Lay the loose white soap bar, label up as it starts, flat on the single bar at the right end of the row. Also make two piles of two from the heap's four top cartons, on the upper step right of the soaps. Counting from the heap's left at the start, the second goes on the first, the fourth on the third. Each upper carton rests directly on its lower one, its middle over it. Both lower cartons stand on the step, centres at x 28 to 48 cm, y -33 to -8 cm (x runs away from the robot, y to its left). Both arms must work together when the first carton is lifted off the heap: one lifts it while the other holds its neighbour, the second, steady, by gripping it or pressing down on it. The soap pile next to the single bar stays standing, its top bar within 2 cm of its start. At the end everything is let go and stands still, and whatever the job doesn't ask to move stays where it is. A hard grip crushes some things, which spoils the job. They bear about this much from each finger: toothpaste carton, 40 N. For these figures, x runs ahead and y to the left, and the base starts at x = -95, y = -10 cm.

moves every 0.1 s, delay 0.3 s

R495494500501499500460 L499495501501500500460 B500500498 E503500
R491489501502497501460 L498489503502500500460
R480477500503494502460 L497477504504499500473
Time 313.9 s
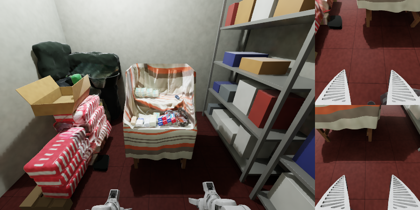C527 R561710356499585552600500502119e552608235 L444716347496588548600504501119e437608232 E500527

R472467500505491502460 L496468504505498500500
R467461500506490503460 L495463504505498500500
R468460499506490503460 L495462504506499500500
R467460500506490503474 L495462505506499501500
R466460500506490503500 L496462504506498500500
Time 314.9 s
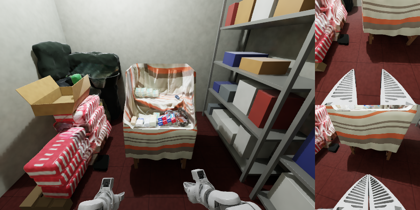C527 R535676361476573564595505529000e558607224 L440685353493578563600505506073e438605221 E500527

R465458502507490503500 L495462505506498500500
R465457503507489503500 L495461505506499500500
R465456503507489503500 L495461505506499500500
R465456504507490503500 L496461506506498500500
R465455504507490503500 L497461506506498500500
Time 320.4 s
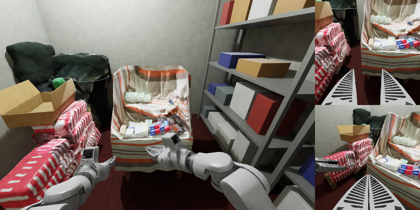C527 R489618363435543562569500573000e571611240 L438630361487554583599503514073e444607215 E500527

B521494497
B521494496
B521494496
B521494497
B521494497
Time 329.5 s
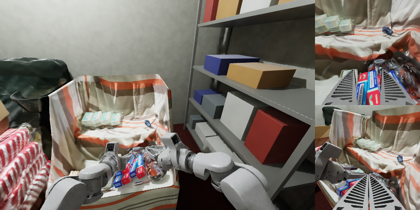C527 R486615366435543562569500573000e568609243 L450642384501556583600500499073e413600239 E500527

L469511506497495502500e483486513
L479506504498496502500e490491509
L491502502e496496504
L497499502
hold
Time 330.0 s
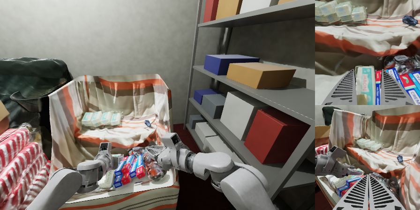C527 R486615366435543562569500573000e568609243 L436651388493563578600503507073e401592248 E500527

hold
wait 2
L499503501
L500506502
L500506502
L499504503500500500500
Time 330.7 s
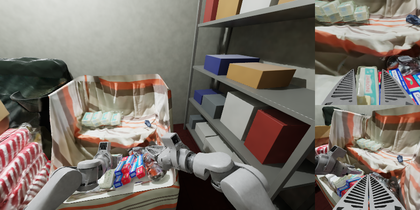C527 R486615366435543562569500573000e568609243 L434652389491563577600503509073e400591250 E500527

L499503503
L499503503
L499502503
L499502502
L500502502
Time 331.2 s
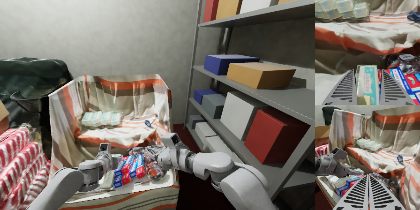C527 R486615366435543562569500573000e568609243 L434654389492564577600503509073e401591250 E500527

L500502501
L499502501
L499502501
L499502501
L500502501
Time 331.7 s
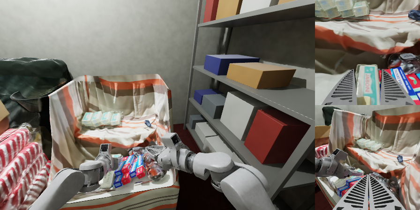C527 R486615366435543562569500573000e568609243 L434656390492564577600503509073e401591251 E500527

L500503501
L500502501
L499502502
L500502502
L500501501
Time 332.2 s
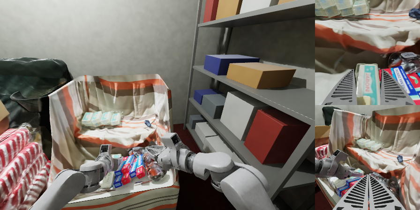C527 R486615366435543562569500573000e568609243 L434657390491564577600503509073e401591251 E500527

L500501501
hold
hold
hold
hold
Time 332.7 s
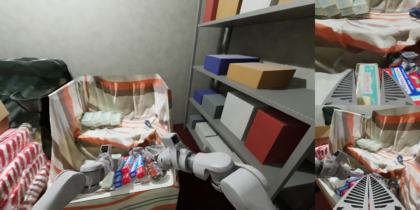C527 R486615366435543562569500573000e568609243 L434658390491564577600503509073e401592251 E500527

hold
hold
hold
L500501500500501499495
L500501500500501499495
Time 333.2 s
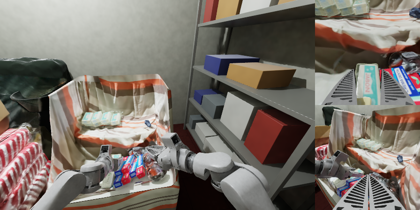C527 R486615366435543562569500573000e568609243 L434658390491563577600503509073e401592251 E500527

L497500500500500500490
L498499500500500500490
L499499500500500500490
L500500500500500500490
L500500500500500500495
L500500500500500500495
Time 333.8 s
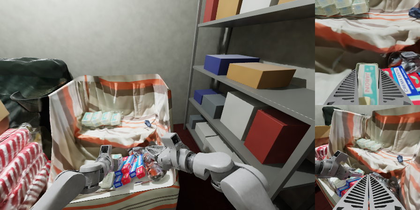C527 R486615366435543562569500573000e568609243 L435658390492563577600502508060e401591251 E500527

L499492505507500501495
L498484510515500501505
L496477512516500501500
L497475512513500501500
L497468517506500501500
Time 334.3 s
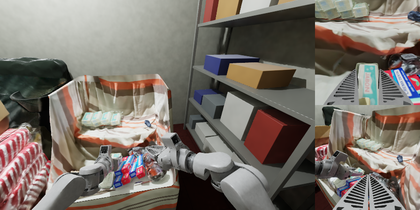C527 R486615366435543562569500573000e568609243 L434656392492558581600502508060e401591250 E500527

L498462521
L496452530498499499500
L496452534496498498500
L496449539496498497500
L497449539495498497500
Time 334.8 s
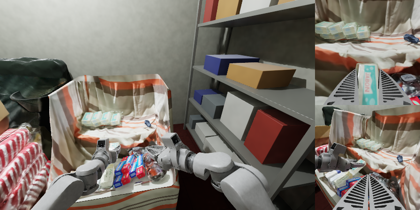C527 R486615366435543562569500573000e568609243 L431641400491547588600502509060e400590251 E500527

L495449539495498498500
L496448540496498498500
L497452537496498497500
L498456532497498497500
L500468523
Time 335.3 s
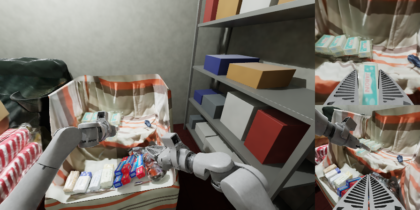C527 R486615366435543562569500573000e568609243 L428619417489556582599499514059e403586273 E500527

L502479515499500499500
L503491507e498489511
L504495503e497493504
L499498501
hold
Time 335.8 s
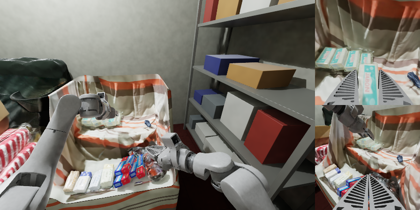C527 R486615366435543562569500573000e568609243 L426604428489560579599497517059e407579291 E500527

L502499501
L502499501
L502499500
hold
hold
hold
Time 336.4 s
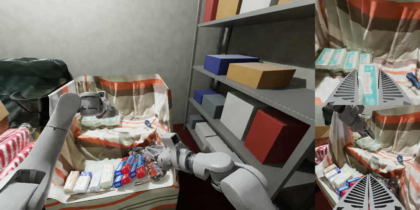C527 R486615366435543562569500573000e568609243 L426603429489560579599497516059e407577292 E500527

L503502503e501498503
L510507512499501498500e502493509
L517512524498502496500e503485517
L516514533498501496500e504478523
L510514539499500497500e505473526
L500513543e506469527
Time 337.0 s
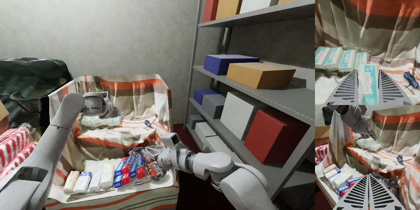C527 R486615366435543562569500573000e568609243 L431606432492562578599495515059e407575294 E500527

L488509544e507466527
L475502542503497503500e507465524
L465496538504497504500e506466521
L460491533504497505500e505470516
L463489524504497505500e504476512
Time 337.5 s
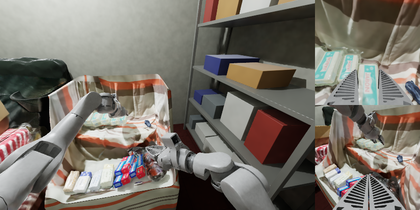C527 R486615366435543562569500573000e568609243 L435617450495564576599492513059e411562307 E500527

L476489515503498503500e502485507
L487492507e500493503
L496496503
L499499501
hold
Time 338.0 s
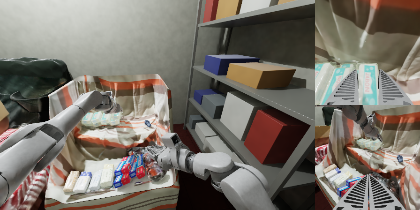C527 R486615366435543562569500573000e568609242 L422615462488560579599497517059e413551313 E500527

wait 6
L499501500
L500502500
L499503500
L499504500
L500504500
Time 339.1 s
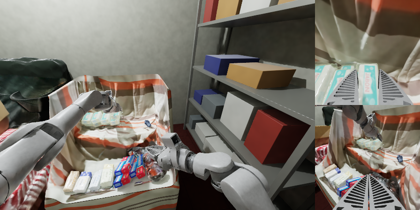C527 R486615366435543562569500573000e568609242 L421615463488559579599498517059e413550313 E500527

L501504500
L502504500
L502504500
L501504500
L501505500
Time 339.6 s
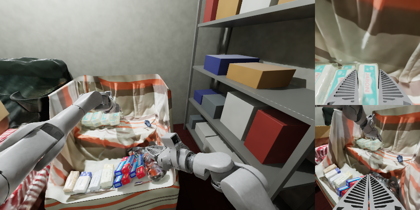C527 R486615366435543562569500573000e568609242 L420616463487559580599498517059e413550314 E500527

L502504500501500500500
L502504500
L501504500
hold
hold
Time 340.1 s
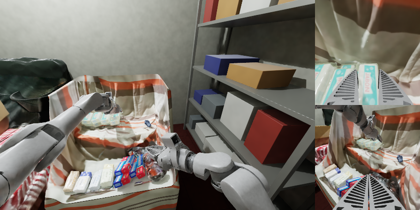C527 R486615366435543562569500573000e568609242 L421617463488559580599498517059e414551314 E500527

hold
hold
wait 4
L500500500500500500514
L500500500500500500509
L500500500500500500505
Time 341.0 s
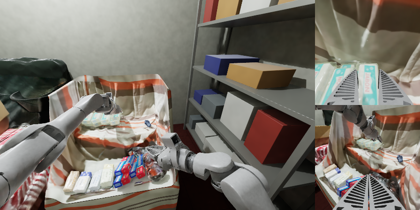C527 R486615366435543562569500573000e568609242 L421618463488559580599498517059e414551313 E500527

hold
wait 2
L502491493
L503482486
L503478479496501498500
L504477475494502495500
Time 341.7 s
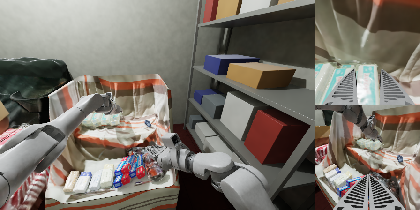C527 R486615366435543562569500573000e568609242 L421617463487558580599498517068e413551313 E500527

L504473477494503493500
L504475478493503493500
L502481484495502495500
L502486491497502497500
L501494495
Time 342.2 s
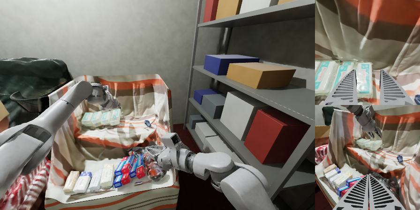C527 R486615366435543562569500573000e568609243 L424605453495565576598491515068e406550309 E500527

L499497498
L499500498
L500500498
L500500498
L501500498
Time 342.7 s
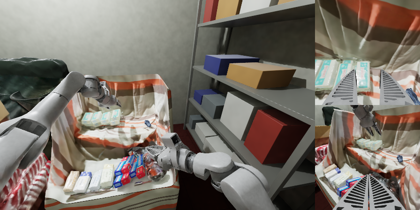C527 R486615366435543562569500573000e568609242 L424600450498567574598488513068e405547309 E500527

hold
hold
hold
hold
L499502498e497502497
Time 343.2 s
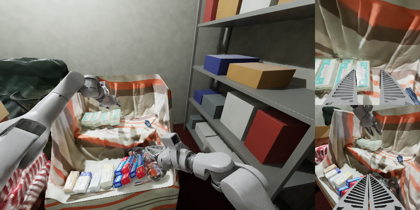C527 R486615366435543562569500573000e568609242 L424600450499568574598487513068e404547308 E500527

L498509494502501499500e490506489
L500520485503502498500e480511479
L503535472502503497500e474513469
L508549457499504495500e470511461
L515562440496505494500e469506456
L522571423493505493500e470500453
L525575409489505491500e473493454
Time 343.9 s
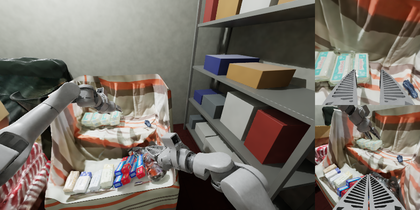C527 R486615366435543562569500573000e568609243 L427609442506566575598482508068e396550299 E500527

L524572403487503491500e478488459
L519561407487501492500e483486466
L514546423488500494500e489486475
L506529450492499497500e494491486
L502511481497499498500e498496494
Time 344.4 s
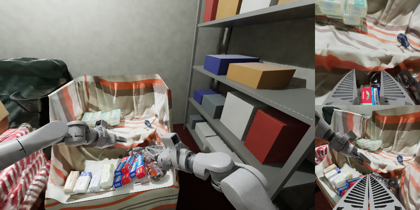C527 R486615366435543562569500573000e568609243 L441643400523575562594467504068e384549279 E500527

L500503495
L501501499
hold
hold
hold
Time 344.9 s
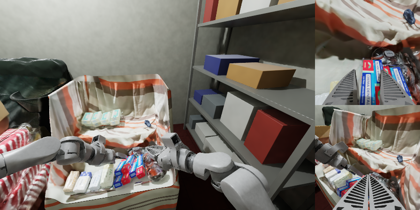C527 R486615366435543562569500573000e568609243 L444652383526579555593464508068e381545273 E500527

hold
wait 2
R499502502e500500504
R494509508498499499500e496500511
R485518515496499499500e491500521
R479525522495499499500e487499529
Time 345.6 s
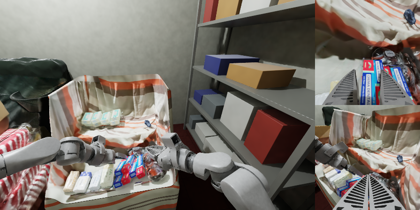C527 R486616366435543562569500573000e567609244 L444653383526579555593463509068e381545273 E500527

R473531525494498498500e483497535
R468532527493497497500e480495541
R466532528493497495500e478491545
R466532528494497494500e478488546
R468530526495497493500e479485545
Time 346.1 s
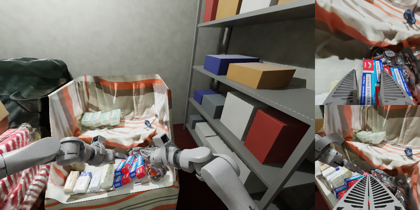C527 R476629373434551555566505575000e562608255 L444653383526579555593463509068e381545273 E500527

R472527524496497492500e479482543
R477523522497497491500e480480540
R483518520497497491500e482480535
R490513518498498492500e484482529
R495509513499499493500e489486521
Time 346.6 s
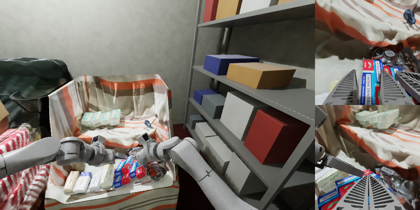C527 R461647384439565545563505578000e552602275 L444653383526579555593463509068e381545273 E500527

R498506508500499496500e494491512
R499501504e497496505
hold
hold
hold
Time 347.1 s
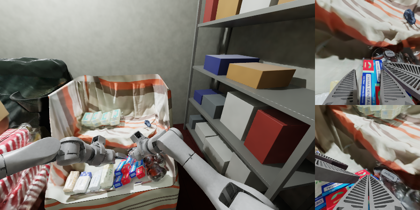C527 R457654390446573542561500579000e546596286 L444653383526579555593463509068e381545273 E500527

hold
L500500500500500500495
L500500500500500500495
L500500500500500500490
L500500500500500500490
L500500500500500500491
hold
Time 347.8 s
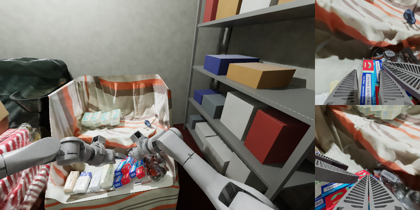C527 R457653390445573542561500580000e546596286 L444653383526579555593463508061e381545273 E500527

hold
hold
hold
hold
R501502500 L500502500
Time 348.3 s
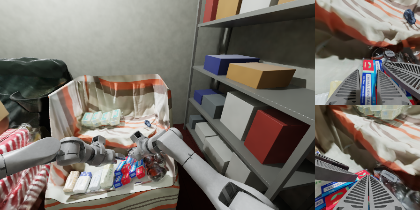C527 R457653390445573542561500580000e546596286 L444653383526579555593463508049e381545273 E500527

R501503500 L501503499500501501500
R502504500 L501503498
R503505499 L500503499499502501500
R503505499 L500503499
R503506499 L499502500
R502505498 L499502499e501508497
R503505498 L499502499e501509496
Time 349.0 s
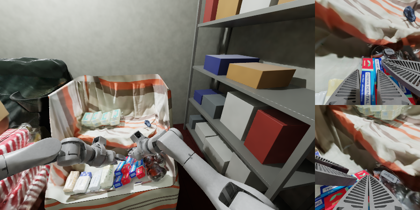C527 R457654391445572542560499580000e546596286 L445654382527580554593463508049e381546273 E500527

R503505498 L499510493
R503505498 L498508496
R502505498 L497504500
R502506498 L498503501
R503506498 L498503501
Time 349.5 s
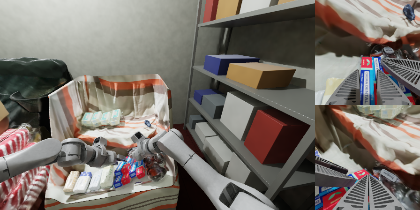C527 R457655391445572542560499580000e547596286 L446655382528580554593463507049e381548272 E500527

R503506498 L497503500
R503506499 L497504500e501509496
R503506499 L497504500e501511496
R502505498 L499508494
R502504498 L498505497
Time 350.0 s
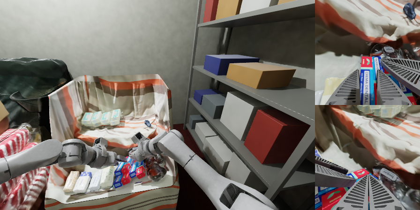C527 R458656391445572542560499580000e547596286 L446655382528579554593463507049e381549272 E500527

R502503498 L497503499
R502503498 L497502499
R501503498 L497502499
R501502499 L497502499
R501502499 L497502499
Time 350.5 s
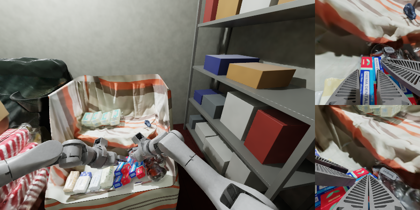C527 R458656391445572542560499580000e547596286 L446656382528579554593463507049e382552271 E500527

L497502499
L498501499
L498501499
L499501499499500501495
L499501500499500500495
L500501500500500500492
L501500500500500500492
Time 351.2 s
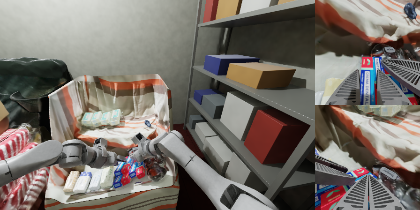C527 R458657391445572542560499580000e547596285 L446656382527580554593464507048e382552271 E500527

L501500500500500500492
L500500500500500500492
L500500500500500500492
L501500500500500500492
L501500500500500500495
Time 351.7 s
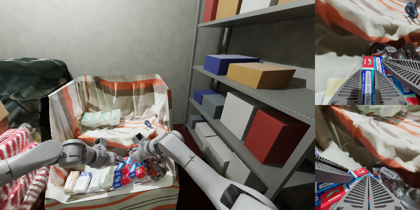C527 R458657391445572542560499580000e547596285 L445656382527580554593464507034e382552271 E500527

L500500500500500500506
hold
hold
hold
hold
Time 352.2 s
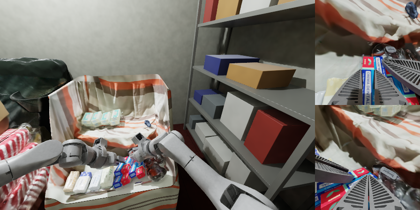C527 R458657391445572542560499580000e547596285 L445656382527580554593464507033e382552271 E500527

L499493502
L497485505501500499500
L495477507
L494472509
L495466511
L496461513502500500500e498494497
L495458521506499505500e499500497
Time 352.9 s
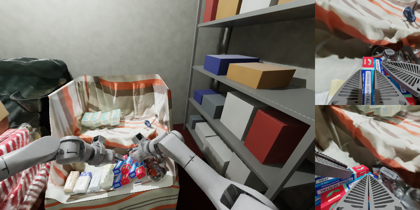C527 R458657391445572542560499580000e547596285 L444652383527580554593464507033e381549271 E500527

L501464521508499508500
L504459528511499509500
L501453537513498510500
L502452538514497510500
L504452538514497510500
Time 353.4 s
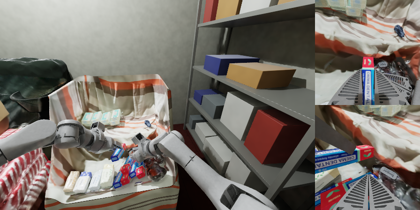C527 R458657391445572542560499580000e547596285 L441634391519578560596472506033e381547271 E500527

L505457533512498509500
L504460530511499508500
L503471521508499505500
L503481513505500503500
L502490507503500502500
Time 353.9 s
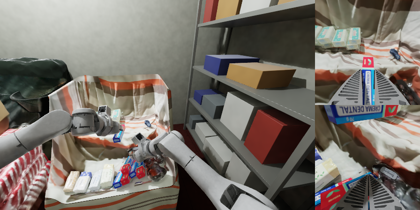C527 R458657391445572542560499580000e547596285 L441613407502565576599489506033e384551278 E500527

L501494504
L501497502e499495501
L500497502e499494501
L498493503
L500495503
